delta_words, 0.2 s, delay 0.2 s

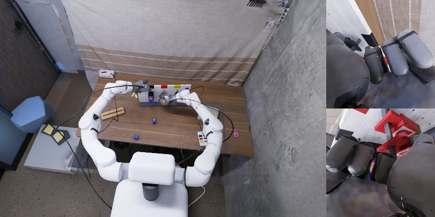R 32 1232 889, -4 70 71, 100 0 5, 42, tips -25 -138 238, -22 -186 238, -4 -138 138, 19 -142 130, 32 -145 124. L -131 1138 907, -16 77 62, 92 -12 38, 52, tips -54 138 231, -52 197 232, -18 138 131, 4 142 127, 23 144 123. Camera 1394, 1 84 54, 100 -2 0

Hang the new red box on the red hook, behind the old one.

R down 1 away 15 tipaway 0 close 42t500500500i500500500 L right 0 tipaway 0 open 3t500500500i500500500r500500500l500500500
